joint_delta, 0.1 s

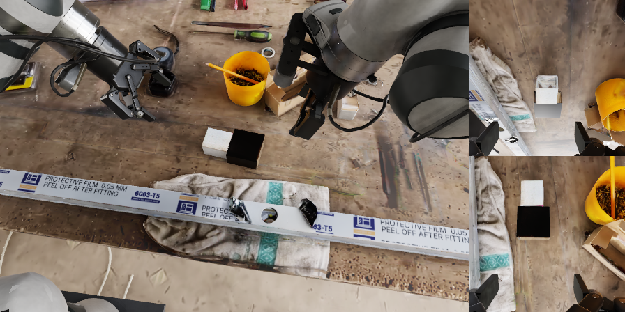R joints 114 -66 -87 -139 -69 121 -12, 436 -51 174, 6 28 -96, 99 -16 1, 89. L joints 28 2 -22 -139 -41 123 -48, 446 226 169, -8 -57 -82, 99 -15 0, 89. Camera 77 7 698, 44 9 -89, 12 -99 -5

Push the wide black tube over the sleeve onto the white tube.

R495502506496515484498501 L500502500502500500500499
